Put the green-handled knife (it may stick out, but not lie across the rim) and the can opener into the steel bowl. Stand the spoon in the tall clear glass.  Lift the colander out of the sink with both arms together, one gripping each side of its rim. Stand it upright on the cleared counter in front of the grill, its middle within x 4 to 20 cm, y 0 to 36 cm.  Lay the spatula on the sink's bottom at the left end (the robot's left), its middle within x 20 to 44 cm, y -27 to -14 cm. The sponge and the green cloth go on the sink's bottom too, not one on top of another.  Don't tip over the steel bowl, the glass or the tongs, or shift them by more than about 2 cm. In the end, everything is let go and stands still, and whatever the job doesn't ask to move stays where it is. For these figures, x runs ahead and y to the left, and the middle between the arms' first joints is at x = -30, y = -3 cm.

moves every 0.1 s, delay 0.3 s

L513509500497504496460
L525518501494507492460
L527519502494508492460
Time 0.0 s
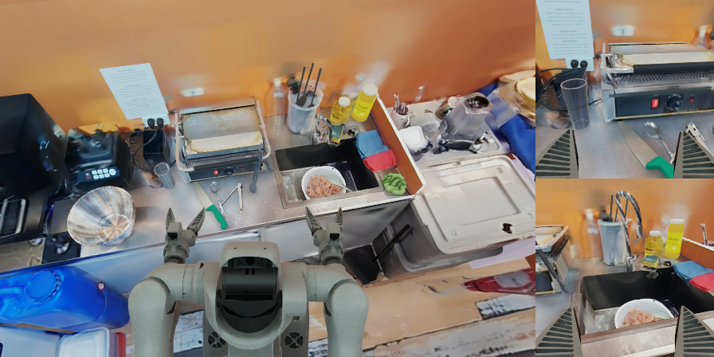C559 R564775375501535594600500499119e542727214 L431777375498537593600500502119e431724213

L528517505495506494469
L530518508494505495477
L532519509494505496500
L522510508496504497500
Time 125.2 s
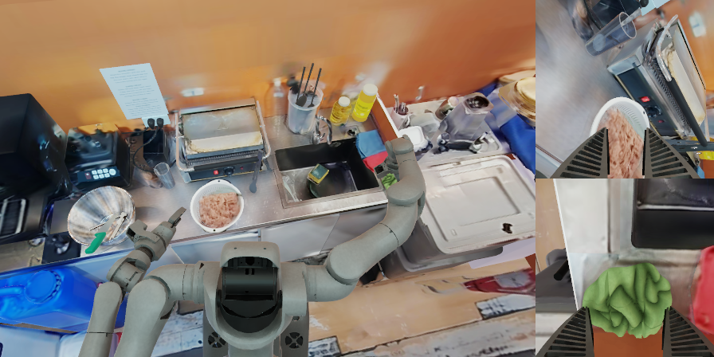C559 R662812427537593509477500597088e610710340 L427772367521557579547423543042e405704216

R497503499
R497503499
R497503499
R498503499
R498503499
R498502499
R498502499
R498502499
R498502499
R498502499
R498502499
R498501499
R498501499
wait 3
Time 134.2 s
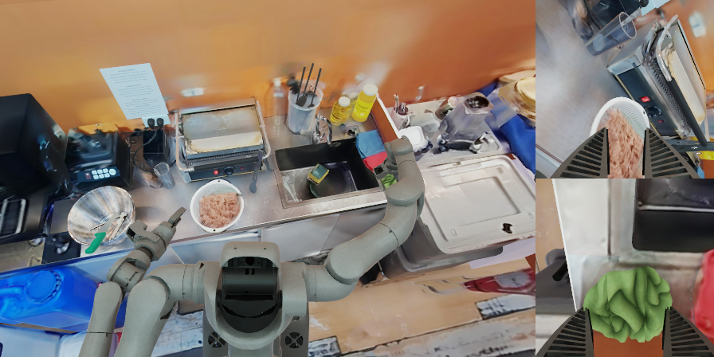C559 R662813427537592509476500597088e610711340 L427772367521557579547423543042e405704216

R498501500
R496501499500500501508
R494501499
R493501498
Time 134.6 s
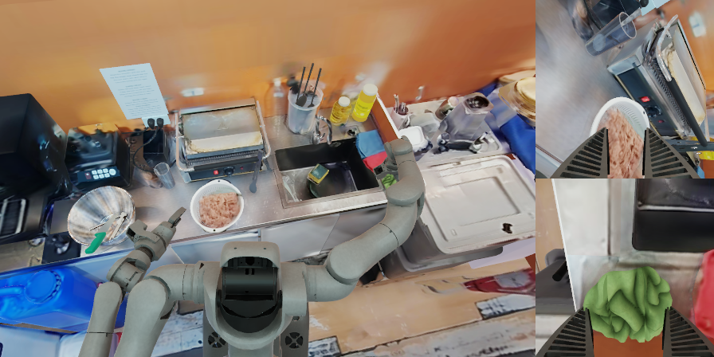C559 R662813427537592509476500597088e610710340 L427772367521557579547423543042e405704216

R493501498
R493501498
R493501498
R493501498
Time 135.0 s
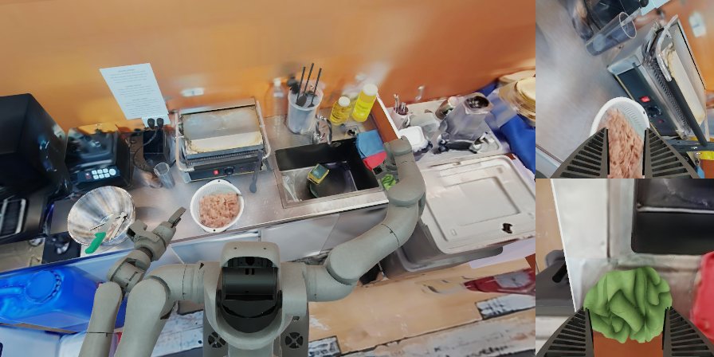C559 R660813427537592510476499597088e611710340 L427772367521557579547423543042e405704216

R493501497
R494501497
R494501497
R496501498
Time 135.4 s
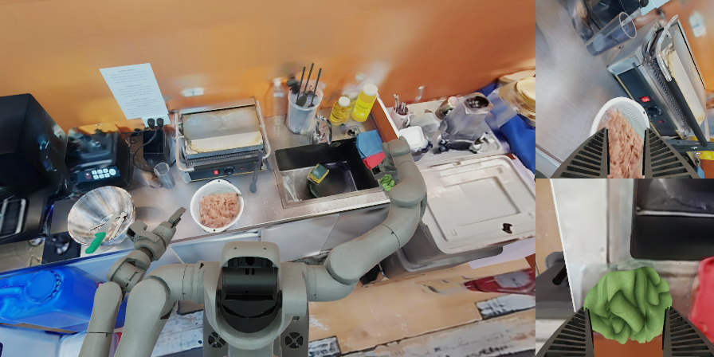C559 R658813427537593510476499597088e611709339 L427772367521557579547423543042e405704216

R497501498
R498501498
R498501498
R498501498
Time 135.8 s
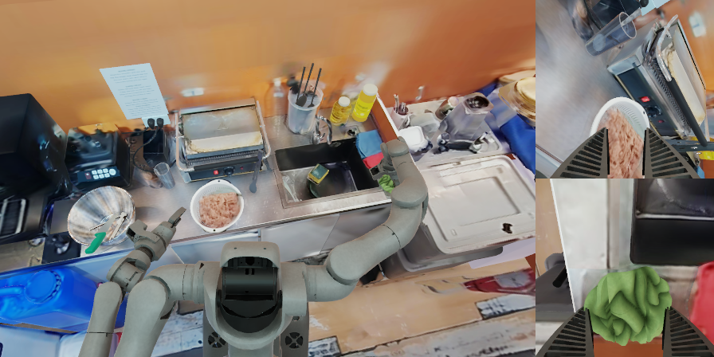C559 R657813427537593510476499597088e612709338 L427772367521557579547423543042e405704216

R498501498
R499501498
R499501498
R499501498
R499501498
R499501498
R499501498
R499501498
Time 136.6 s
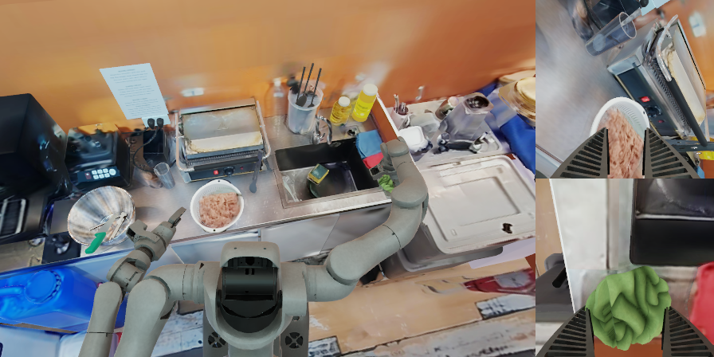C559 R657814427537593510476499597086e612709338 L427772367521557579547423543042e405704216

R499501498
R499501498
R499501498499500500504
R499500498
R499501498499500500504
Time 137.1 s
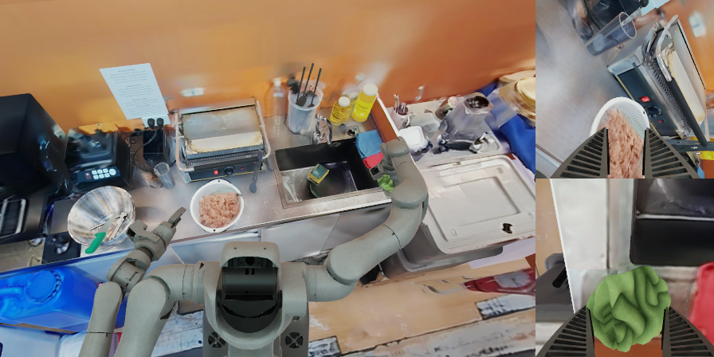C559 R657814427536593510476499597086e612709338 L427772367521557579547423543042e405704216

R499501498499500500504
hold
R499500499500500500504
hold
